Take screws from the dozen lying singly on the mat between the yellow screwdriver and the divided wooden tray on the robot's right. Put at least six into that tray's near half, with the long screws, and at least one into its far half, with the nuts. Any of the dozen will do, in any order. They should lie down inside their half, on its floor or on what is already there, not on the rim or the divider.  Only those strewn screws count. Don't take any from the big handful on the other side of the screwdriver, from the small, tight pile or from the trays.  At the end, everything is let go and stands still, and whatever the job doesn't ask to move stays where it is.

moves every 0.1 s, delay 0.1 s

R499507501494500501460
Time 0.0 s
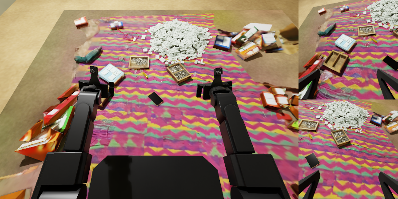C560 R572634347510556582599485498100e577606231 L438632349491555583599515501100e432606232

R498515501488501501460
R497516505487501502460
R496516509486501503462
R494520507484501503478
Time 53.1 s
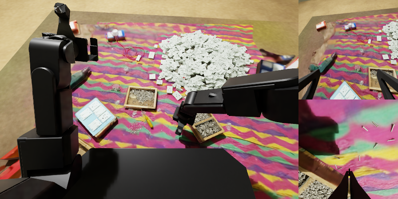C560 R542673311500600498410501543003e581562298 L439576348491555583599515501100e427599249

R528492502
R539493500
R530494503
R526493503
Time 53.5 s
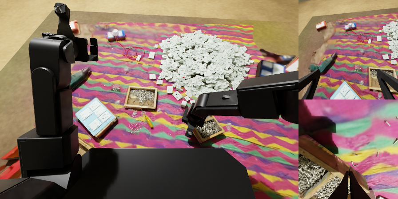C560 R554673309501600498410501543003e589560295 L439576348491555583599515501100e427599249

R527492503
R530492500
R531493503e524493490
R522496504e518497491
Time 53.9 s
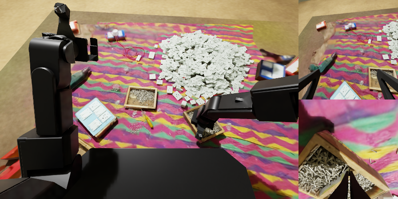C560 R565673307501600498409501542003e596558293 L439576348491555583599515501100e427599249

R511499502
R512503497
R516503496
R515502498
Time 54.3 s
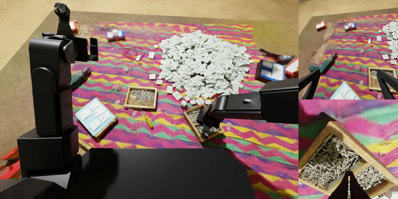C560 R570672308499600500409499542003e601557291 L439576348491555583599515501100e427599249

R511504499
R508507499
R508508499
R507508500e502508494
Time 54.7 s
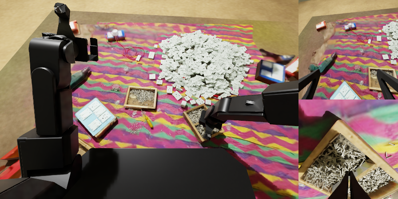C560 R573674307499600500409499542003e602557290 L439576348491555583599515501100e427599249

R506507501e502508494
R501504501
R501500504
R501498506
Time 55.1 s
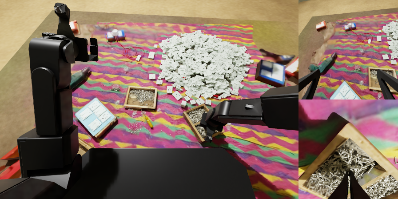C560 R575677305500600499409500542003e602560288 L439576348491555583599515501100e427599249

R501498506
R501499504
R500499504
R500499503
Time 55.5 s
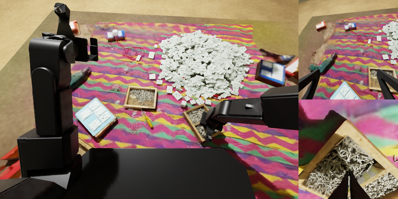C560 R575676306500600499409500542003e602560288 L439576348491555583599515501100e427599249

R500499502
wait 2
R499500501501500500515
R499499500500500500515
R499498499500499500512
R499498500
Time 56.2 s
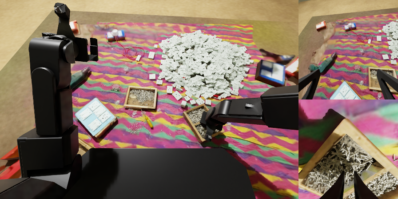C560 R574676306500600500409500542016e602559288 L439576348491555583599515501100e427599249

R497492498499500500509
R492485497499500500509
R477484500501500501505
R464487502
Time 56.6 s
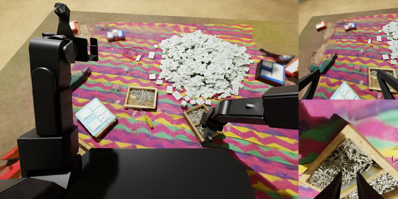C560 R574674305502600499409502542025e603559288 L439576348491555583599515501100e427599249

R467493499
R461496498499499503500
R459498497
R454499496
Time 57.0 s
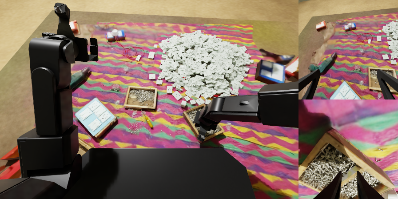C560 R564671306503600501410502543025e600559290 L439576348491555583599515501100e427599249

R464500495499499503500
R467501493
R466502490
R458503488
